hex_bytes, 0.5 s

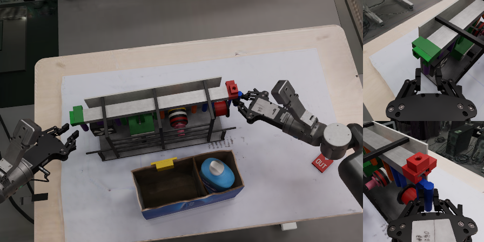R 148 902 404, -80 25 55, 57 1 82, 14. L -271 873 302, 52 42 74, 82 -1 -57, 24. Camera 1030, 0 93 36, 100 0 0

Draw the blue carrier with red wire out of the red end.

777B104FD8007F7806FFFA907795AA76183D79F898
